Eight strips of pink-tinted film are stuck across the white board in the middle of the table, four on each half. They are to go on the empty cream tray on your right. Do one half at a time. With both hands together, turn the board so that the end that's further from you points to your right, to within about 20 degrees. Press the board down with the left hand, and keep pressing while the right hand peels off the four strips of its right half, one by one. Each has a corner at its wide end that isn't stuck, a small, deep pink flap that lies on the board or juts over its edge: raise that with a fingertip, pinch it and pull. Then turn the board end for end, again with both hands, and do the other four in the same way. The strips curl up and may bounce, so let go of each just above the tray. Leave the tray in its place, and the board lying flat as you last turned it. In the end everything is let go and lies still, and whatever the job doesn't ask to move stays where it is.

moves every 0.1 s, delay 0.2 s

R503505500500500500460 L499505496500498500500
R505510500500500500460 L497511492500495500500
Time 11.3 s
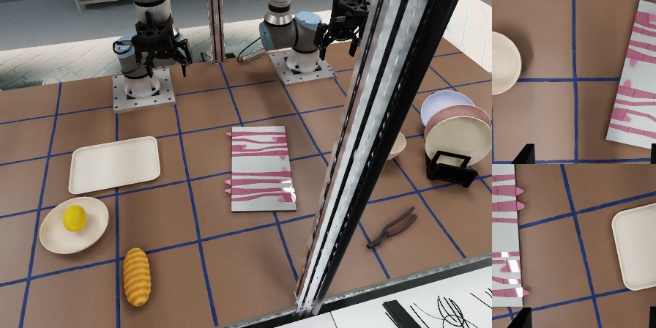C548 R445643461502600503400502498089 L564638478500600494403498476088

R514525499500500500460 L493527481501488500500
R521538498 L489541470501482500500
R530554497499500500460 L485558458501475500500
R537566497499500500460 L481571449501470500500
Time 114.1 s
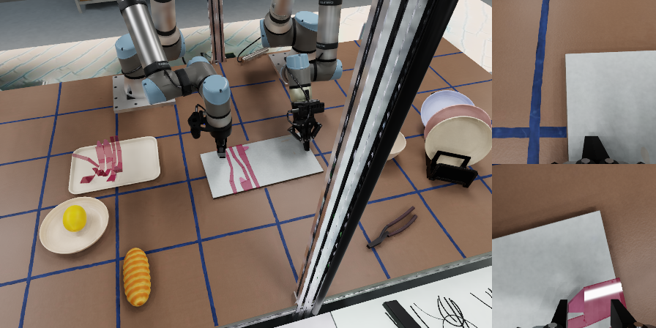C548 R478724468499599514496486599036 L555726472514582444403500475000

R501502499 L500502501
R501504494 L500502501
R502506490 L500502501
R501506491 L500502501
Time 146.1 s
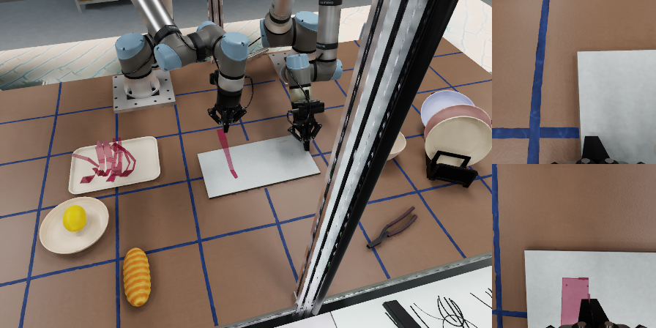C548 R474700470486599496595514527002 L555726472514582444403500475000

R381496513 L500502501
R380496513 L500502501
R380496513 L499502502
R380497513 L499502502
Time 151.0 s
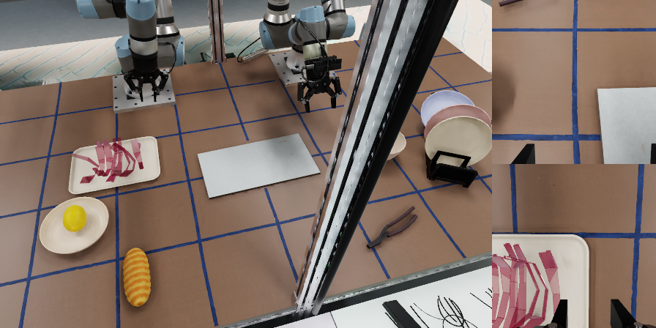C548 R419678484486599496596514524036 L563689480514582444403500475088

hold
hold
hold
hold
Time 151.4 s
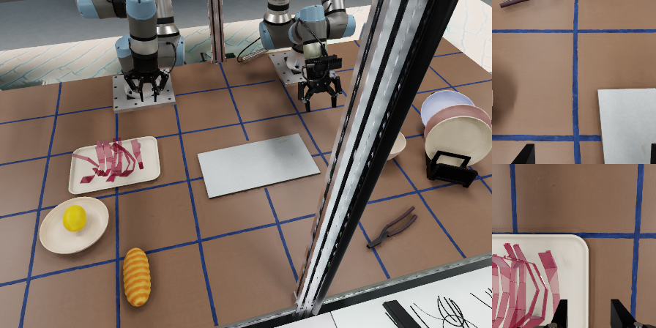C548 R419678484486599496596514524036 L563689480514582444403500475088

hold
hold
hold
hold
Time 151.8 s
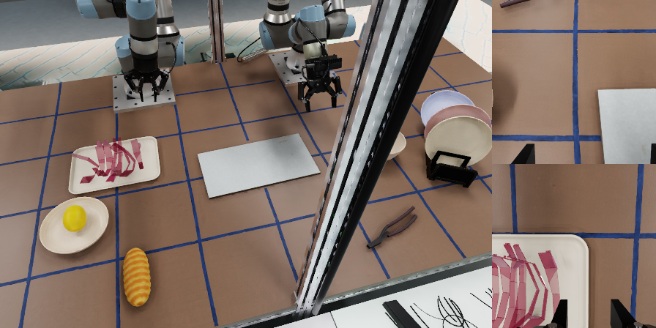C548 R419678484486599496596514524036 L563689480514582444403500475088

hold
hold
hold
hold
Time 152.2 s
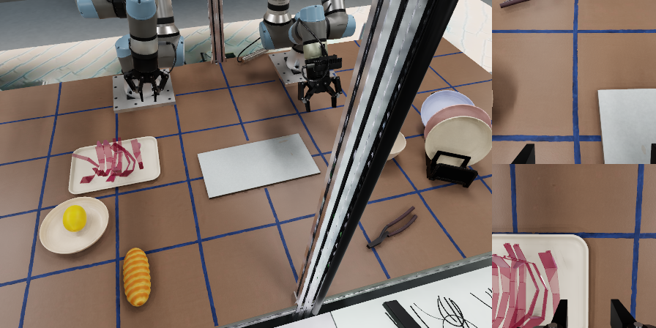C548 R419678484486599496596514524036 L563689480514582444403500475088

hold
hold
hold
hold
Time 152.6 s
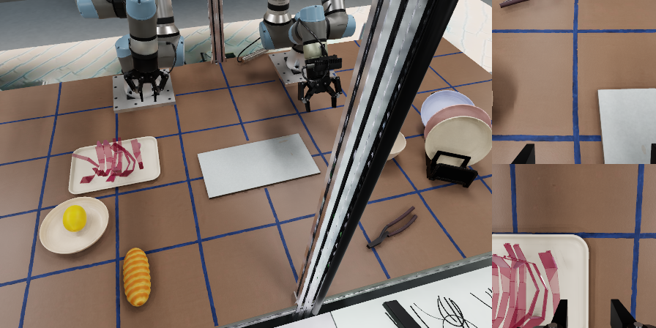C548 R419678484486599496596514524036 L563689480514582444403500475088

done
